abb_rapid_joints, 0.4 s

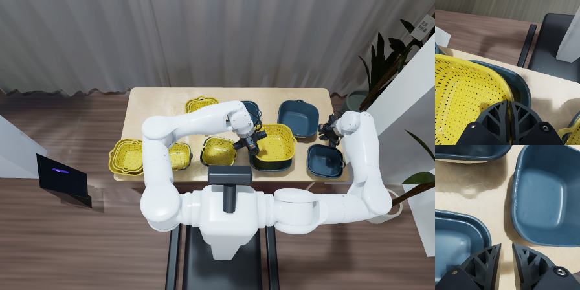R joints -65 -16 69 -81 -3 -2 76, 435 -468 149, 29 19 -94, 96 -9 28, 12. L joints 8 -75 0 -89 -12 -4 -70, 326 -137 172, -23 -38 -90, -31 90 -30, 1. Camera -193 31 1240, 46 0 -89, 1 -100 0
T_ROB_R: MoveAbsJ [-65.0,-15.6,68.6,-80.9,-2.9,-2.0,75.7], vmax, fine, tool0;
T_ROB_R: g_MoveTo 12.0;
T_ROB_L: MoveAbsJ [7.5,-75.3,0.4,-88.7,-11.9,-3.6,-69.8], vmax, fine, tool0;
T_ROB_L: g_MoveTo 1.4;

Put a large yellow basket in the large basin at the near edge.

T_ROB_R: g_MoveTo 11.7;
T_ROB_L: MoveAbsJ [8.8,-76.0,2.1,-87.5,-10.4,-4.6,-68.5], vmax, fine, tool0;
T_ROB_L: g_MoveTo 0.0;
